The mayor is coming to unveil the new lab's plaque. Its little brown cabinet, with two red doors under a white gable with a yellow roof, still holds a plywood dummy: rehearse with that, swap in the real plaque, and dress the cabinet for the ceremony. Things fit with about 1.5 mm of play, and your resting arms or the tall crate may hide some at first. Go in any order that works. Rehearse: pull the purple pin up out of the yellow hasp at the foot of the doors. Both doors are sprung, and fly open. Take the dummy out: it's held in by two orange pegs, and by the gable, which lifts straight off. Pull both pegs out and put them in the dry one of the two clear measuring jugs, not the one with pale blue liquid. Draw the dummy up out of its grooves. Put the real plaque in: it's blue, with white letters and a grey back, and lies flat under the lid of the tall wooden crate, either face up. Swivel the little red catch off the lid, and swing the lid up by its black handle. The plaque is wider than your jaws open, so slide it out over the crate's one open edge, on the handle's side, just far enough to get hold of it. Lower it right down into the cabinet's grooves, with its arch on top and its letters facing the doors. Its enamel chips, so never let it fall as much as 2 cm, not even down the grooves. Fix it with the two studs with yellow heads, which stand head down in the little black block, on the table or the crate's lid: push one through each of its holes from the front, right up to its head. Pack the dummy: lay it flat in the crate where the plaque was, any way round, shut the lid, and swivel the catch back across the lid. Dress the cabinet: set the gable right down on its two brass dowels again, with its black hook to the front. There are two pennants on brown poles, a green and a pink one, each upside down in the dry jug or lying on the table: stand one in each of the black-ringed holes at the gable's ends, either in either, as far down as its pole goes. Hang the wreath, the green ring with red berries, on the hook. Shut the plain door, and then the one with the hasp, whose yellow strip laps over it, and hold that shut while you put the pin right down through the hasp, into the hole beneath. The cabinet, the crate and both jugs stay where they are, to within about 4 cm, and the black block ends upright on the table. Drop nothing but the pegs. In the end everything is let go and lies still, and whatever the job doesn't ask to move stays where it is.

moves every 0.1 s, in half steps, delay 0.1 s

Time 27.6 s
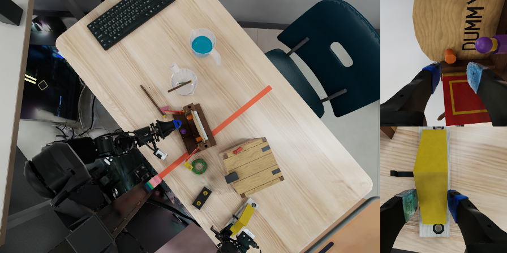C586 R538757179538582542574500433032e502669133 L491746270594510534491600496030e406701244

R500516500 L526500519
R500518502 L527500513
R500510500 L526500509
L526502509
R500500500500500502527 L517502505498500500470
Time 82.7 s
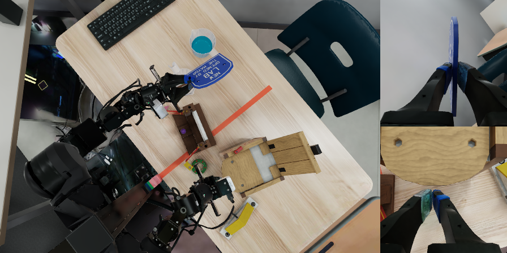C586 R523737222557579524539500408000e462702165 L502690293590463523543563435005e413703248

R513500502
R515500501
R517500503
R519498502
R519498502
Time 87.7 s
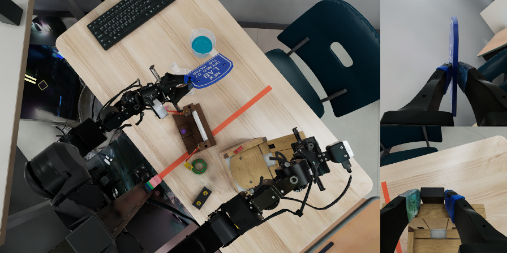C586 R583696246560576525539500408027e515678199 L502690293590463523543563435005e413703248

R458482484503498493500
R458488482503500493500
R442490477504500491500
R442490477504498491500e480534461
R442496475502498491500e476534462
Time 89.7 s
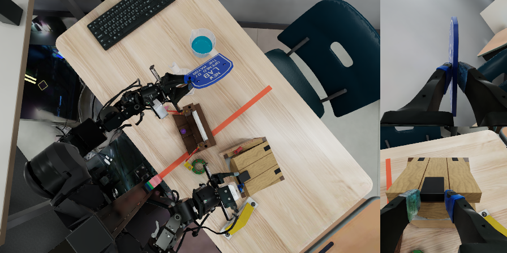C586 R534712225582546535539500408027e465702162 L502690293590463523543563435005e413703248

R475564489501500496500e444482493
R475564489500500500500
R484544493
R489538494500500500500
R491536496
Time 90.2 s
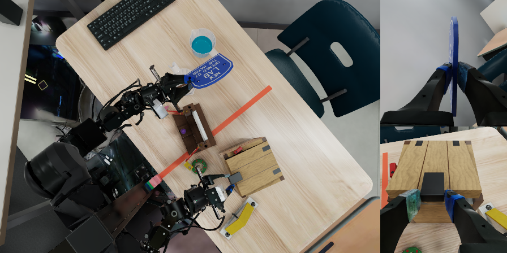C586 R530722223585539536539500408026e456699159 L502690293590463523543563435005e413703248

R491538496498500502500
R493530497500500500500
R493526497
R495524497
R495524497498500502500
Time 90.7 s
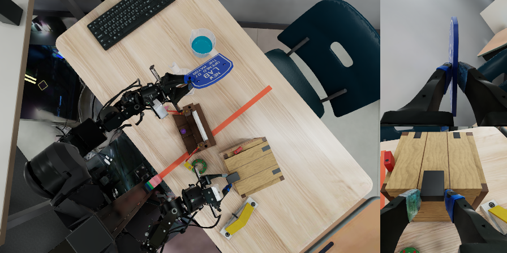C586 R529728223586537536539500408027e455698160 L502690293590463523543563435005e413703248

R495524497
R496524499500500502500
R496518499
R496512499
R496510499
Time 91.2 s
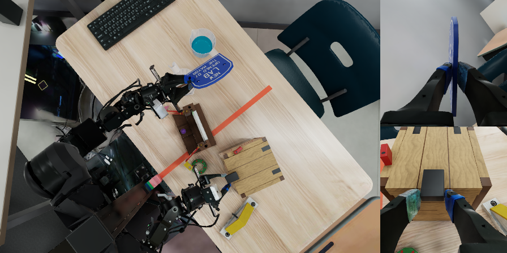C586 R528731223586536536539500408026e455698160 L502690293590463523543563435005e413703248

R496510499
R496510499
R498508498
R498506498
R498506498
R498506498
R498504498
R498504498498502500519
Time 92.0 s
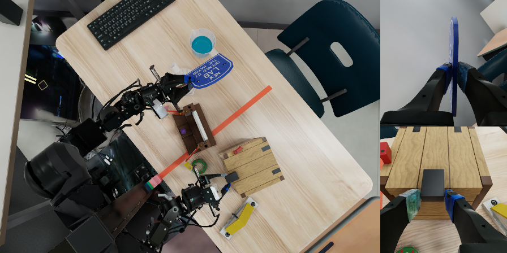C586 R528731223586536536539500408027e455698160 L502690293590463523543563435005e413703248

R500504498498502500519
R504492501501500496512
R507486503
R504490501
R504492501
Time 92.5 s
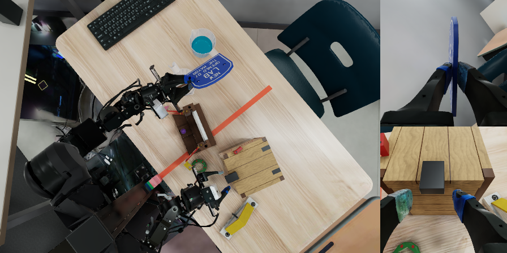C586 R527733222585539536538500408045e454698160 L502690293590463523543563435005e413703248

R502494502
R496474499
R491454496
R514456511498492509460
R542466526495486517460
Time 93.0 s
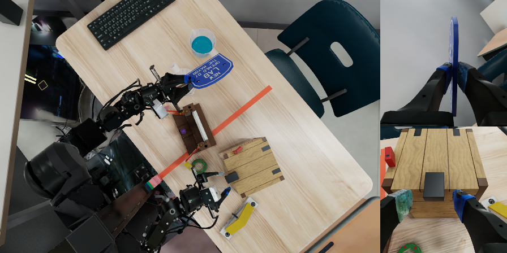C586 R527728222584540536539501408038e455698160 L502690293590463523543563435005e413703248

R561470541496484519470
R561484541492484522490
R540492527494490513500
R535498532491492516500
R534510546485490527500
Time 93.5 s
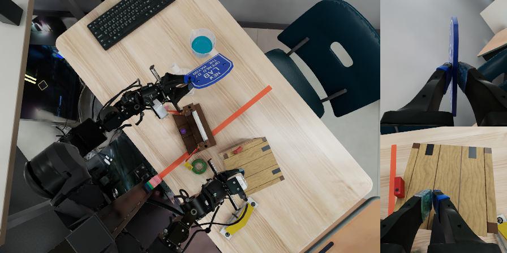C586 R538724231571556543550503413000e471703166 L502690293590463523543563435005e413703248

R543486561486494523500
R529486564484498524500
R516490550489498516500e564486555
R491494547489498514500e547484544
R477502539485500515500
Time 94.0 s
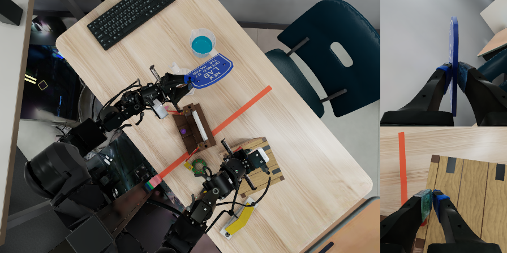C586 R545722245557573538553503415000e488703182 L502690293590463523543563435005e413703248

R474496546488500513500
R480498534490500510500
R487502519493500507500
R488508511495500505500
R483512507495498505500
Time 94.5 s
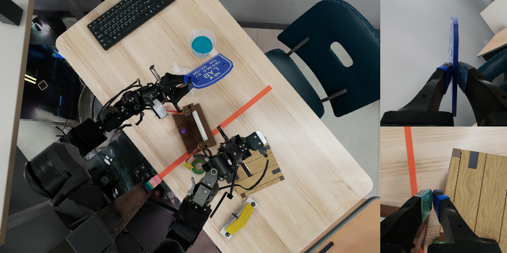C586 R540722253550581531552501415000e492700191 L502690293590463523543563435005e413703248

R481512508497496505500
R485510507497498505500e508496500
R485510507497498505500e510496500
R489508504495498503500
R490510502495498505500
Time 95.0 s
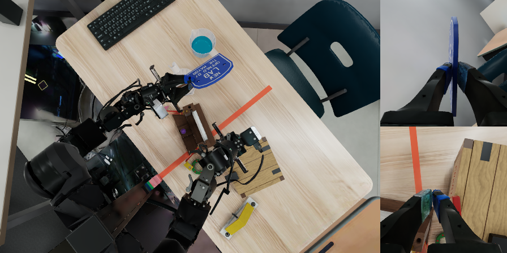C586 R536724255546584530554501416000e492699192 L502690293590463523543563435005e413703248

R491508504
R495504503
R496502503
hold
hold
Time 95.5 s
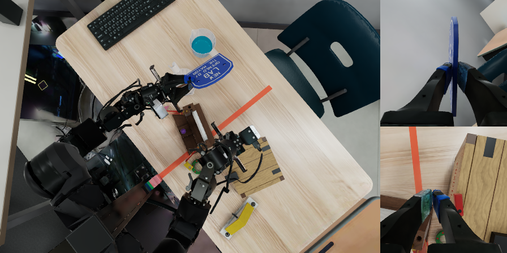C586 R535725255545585529554500416000e493699193 L502690293590463523543563435005e413703248

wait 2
L509506476508500500496
L517510452518502500496
L525512432522506500496
L525516432522504500496
L522516438518502500496
L522516438520502500496
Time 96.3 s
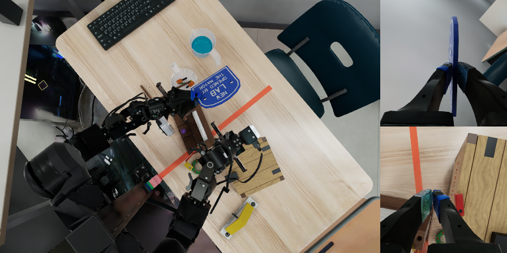C586 R535725255544585529554500416000e493699193 L507691281590459515543574448005e415704245

L524516434522502500496
L524516438518504500496
L521514443518502500496
L522516445520502500496
R498516500 L514510467510502500496
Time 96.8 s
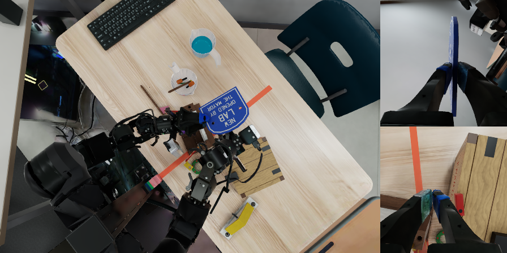C586 R535725255544585529554500416000e492699193 L513695264590456504542584466005e417705241

R498532500 L506506491
R505534495
R512528487
R521514484
R526508476
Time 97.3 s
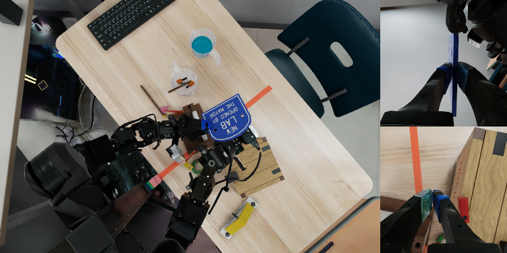C586 R536730255544585530555501417000e492700192 L514696262590457503541584466005e418705240

R525502473
R520500469
R512502467
R505502464e506504466
R495504466e502506469
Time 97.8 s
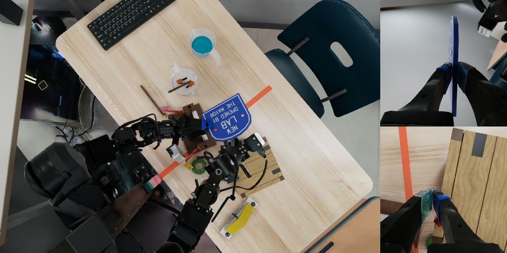C586 R540730249544585530555501417000e493700188 L514696263590457503542584466005e418705240

R488504472
R487506484
R492508489
R498490492
R503470495
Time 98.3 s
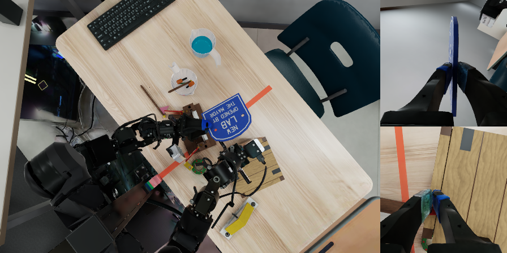C586 R539729246544585530555501416000e493701182 L514696263590457503542584466005e418705240

R503462483506498501534
R504458471518498496534
R495468446526498499523
R490472439533494500505
R493472442535494499500
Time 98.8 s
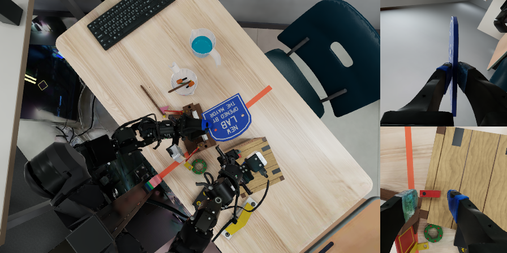C586 R537721239541581543557514419033e491702175 L514696263590457503542584466005e418705240

R495470454535496499500 Le496498509
R497468472533496504500 Le496498509
R497468484534496507500
R502462500534498507500
R502464508531500512500
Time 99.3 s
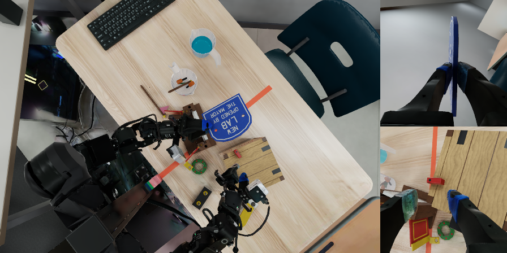C586 R534714233533565568560541431034e482702163 L514696262590457503542584466005e418705241

R499454516531498514500
R500448518530498517500
R494440522528500519500
R488436523528500519500
R492458512518500511500
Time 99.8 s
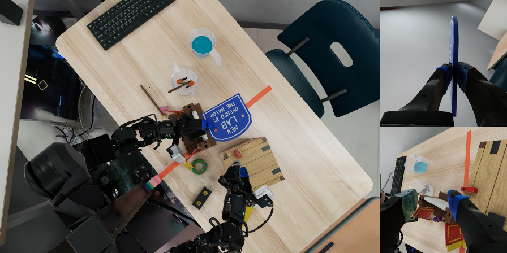C586 R532701238522548585553567448034e482703166 L514696262590457503542584466005e418705241

R488462513514500507500
R479458518514500511500e509498502
R478454521516498509500e510498500
R482468514509500506500
R486474513509500504500
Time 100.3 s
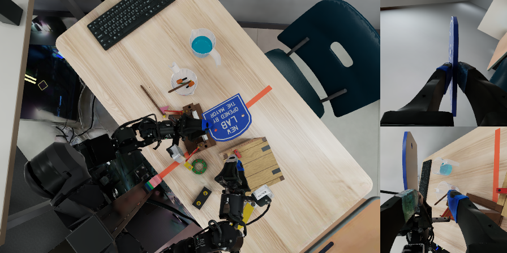C586 R527691243516538591545579459034e483703169 L514696262590457503542584466005e418705241

R486478513509500502500
R490482510505500503500
R491484508505500503500e507498496
R493486507e505498495
R495492505502502502500
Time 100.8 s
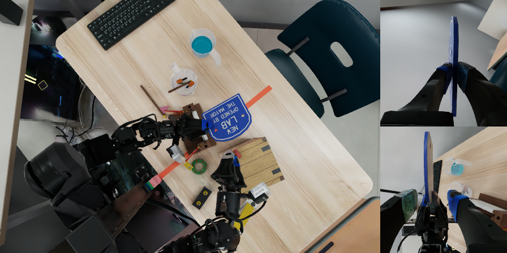C586 R524687246514533593542583464034e484704171 L514696262590457503542584466005e418705241

R495488505
R493488505504502501500
R496492503
hold
hold
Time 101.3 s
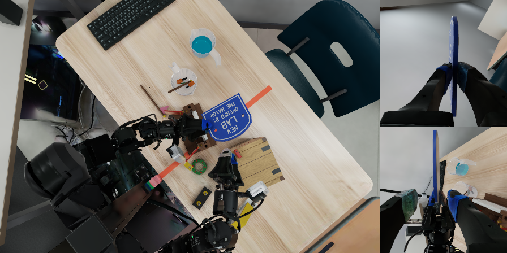C586 R522685247514531594541585466034e484704172 L514696262590457503542584466005e418705241

hold
R507506517
R509510533502500498500
R505510527
R506508521
R509508523
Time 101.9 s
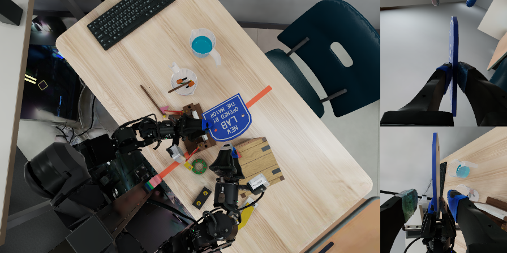C586 R523686252514531594541585466034e484704174 L514696262590457503542584466005e418705241

R505506524
R503504514e509498496
R504504509e511498492
R504508509
R505506513
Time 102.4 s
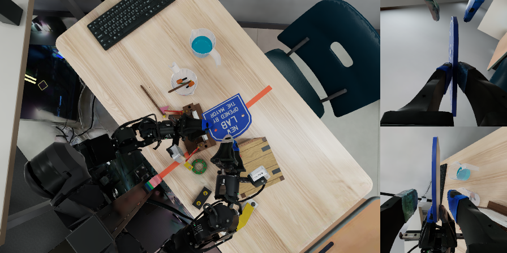C586 R524687256514530594542584467034e486703176 L514696262590457503542584466005e418705241

R505506513
R505504513
R502504508500500500467
R501500504502500500467e507498495
R502500502500500500482e507498493
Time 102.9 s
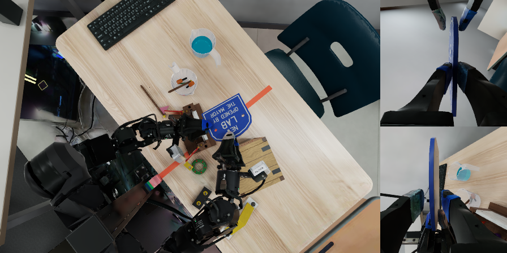C586 R525688258514530594541585467012e486703177 L514695262590456503542584466005e418705241

hold
hold
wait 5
L500500500500500500526
L500500500500500500526
L500500500500500500517
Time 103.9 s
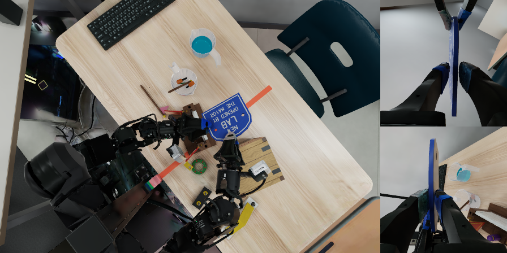C586 R525688259514530594542584467005e487703177 L514695263590456503542584466019e418705241

hold
hold
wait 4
L479510498
L459518498
L443536499497498507500
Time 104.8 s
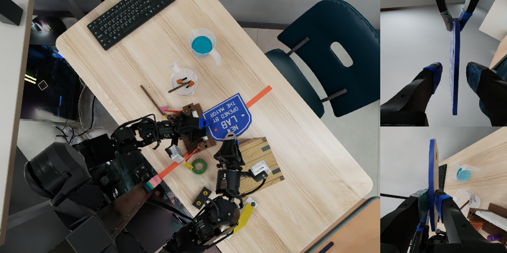C586 R525688259514530594542584467005e487703177 L512696262590456503543584466029e416705241

L440542504498496509500
R496500503499498496496 L440548506495494515500
R493500505496494493496 L443554511492492520500e457484468
R493500507494494491496 L447550511492492520500e466486464
R490498510493490487496 L447550512492490520500
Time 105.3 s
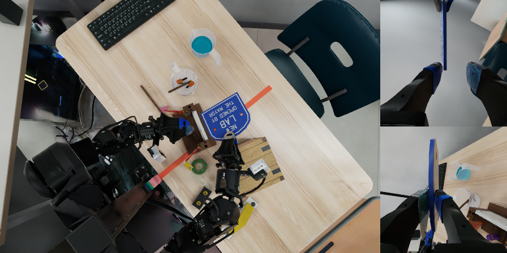C586 R524688259513531594544583466005e489703177 L498706264593465508535586464029e406702237

R484500513491486485496 L447552509492492520500
R486500513491486484496 L449550508494492520500
R483500516488482480496 L451550508494492520500
R480502520485478476496 L451550508492492520500e479484478
R477504519485474474496 L467534507494496513500e491492477
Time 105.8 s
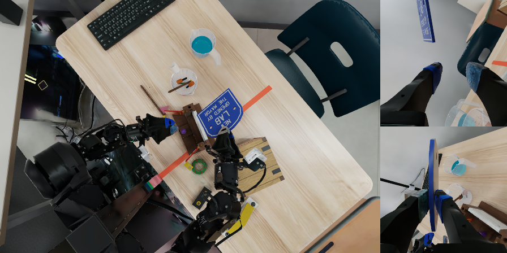C586 R520688263505538592560573467005e495701178 L487718265597480516524589460029e399698233

R477510517483474475496 L485514505
R478514514483474477496 L496504503
R476514513485474476496 L498504500
R478518511485474476496 L498504500
R477520509487472476496 L498504500
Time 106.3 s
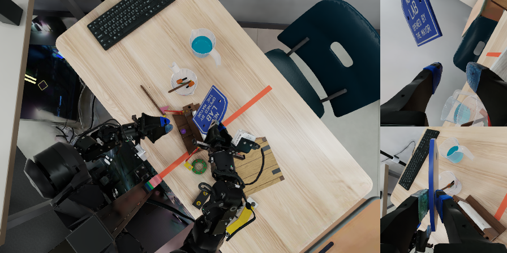C586 R513690267492552585583551477005e504696181 L484720266597484517522589460029e398697230

R483524505487474476496 L498502500e506502487
R485526505485474476496e529478502 L498502498e507502486
R484526503485474476496e531474502
R486528503487474476496
R486530501486474478496
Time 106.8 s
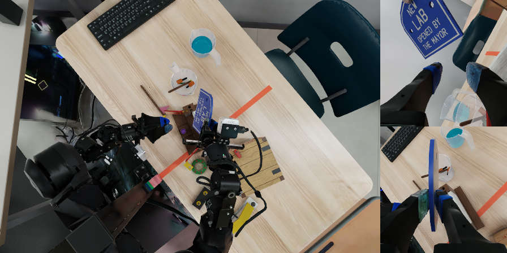C586 R508696268484563576595530495005e510691183 L484721266597485518521589459029e398697229

R489530498486474478496
R491528496487472476496
R491528494487472478496e525474503
R494530489487472478496e526472499
R499532486487472478496
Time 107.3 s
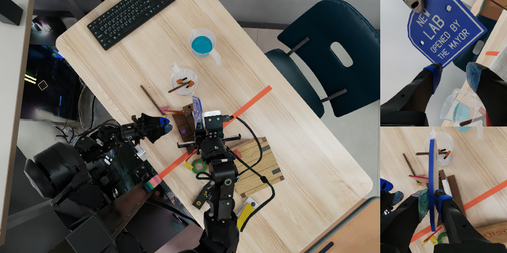C586 R505703267481574564598513515005e514687185 L484721266597485517521589459029e398697229

R497530484488472482496
R497526484489476484496
R500520488494482489496
R501518494497490495496e515484493
R503516495497496496496e515484493
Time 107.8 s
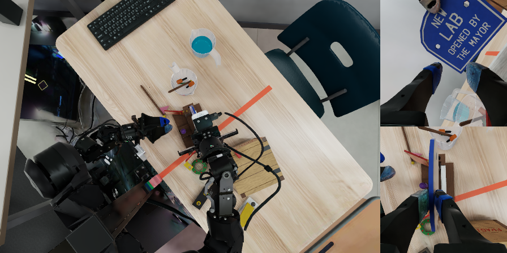C586 R504709264478582554594502535005e516684185 L484721266597485517521589459029e398697229

R501516496
R500516498500498498496
R500518498500496498496
R499518496
R500512498
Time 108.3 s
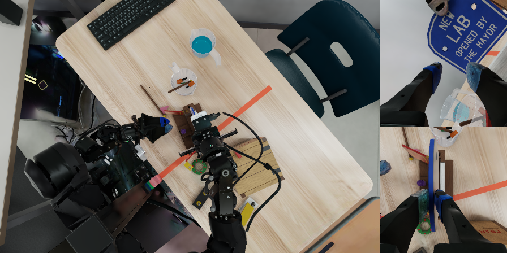C586 R504712263479583552593500538005e518682184 L484721266597485517521589459029e398697229

R500506498e504494499
R500504500e506494499
hold
hold
hold
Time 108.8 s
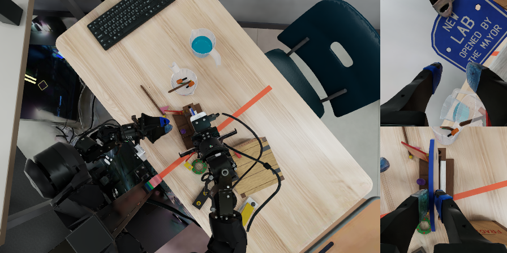C586 R504713263479583552592500538005e518682183 L484721266597485517521589459029e398697229

hold
R500506500
R500512498
R500514498498502502496
R501516496
R500516498
R500514498
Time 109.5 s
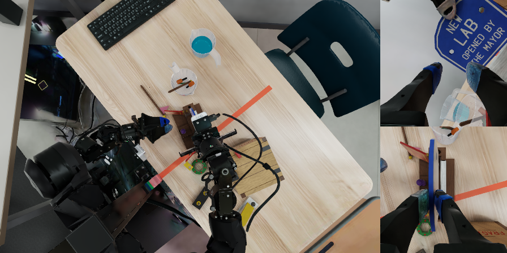C586 R504716263478582552593501537005e518682183 L484721266597485517521589459029e398697229

R503514493
R504510489
R504508491
R502510498498500498496
R498514500495498497496
